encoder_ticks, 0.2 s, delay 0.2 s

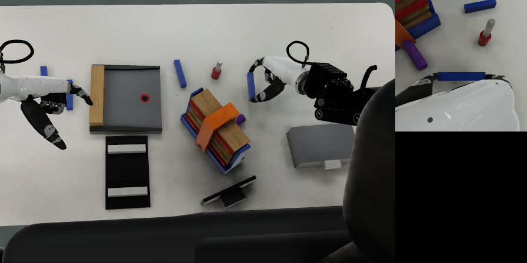R joints 73 -12 -34 62 -37 -21 -9, 489 -111 39, 2 61 -79, 100 -3 0, 73, tips -35 96 226, -26 185 201, -40 120 159, -60 125 150, -80 130 142. L joints -51 69 -20 -79 86 -37 -35, 318 287 177, -45 -68 -57, 89 -38 -25, 93, tips 34 83 226, 22 197 199, 41 123 159, 61 128 151, 82 134 144. Camera 5 181 879, 39 -16 -91, -6 -99 14
2880,1911,1665,2755,1622,1812,1948,73,-35,96,226,-26,185,201,-40,120,159,-60,125,150,-80,130,142,1471,2830,1821,1145,3023,1627,1644,93,34,83,226,22,197,199,41,123,159,61,128,151,82,134,144

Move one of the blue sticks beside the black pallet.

2906,1888,1668,2801,1623,1812,1938,29,-35,95,226,-26,185,201,-40,120,159,-60,125,150,-80,130,142,1471,2830,1821,1145,3023,1627,1644,93,34,83,226,22,197,199,41,123,159,61,128,151,82,134,144
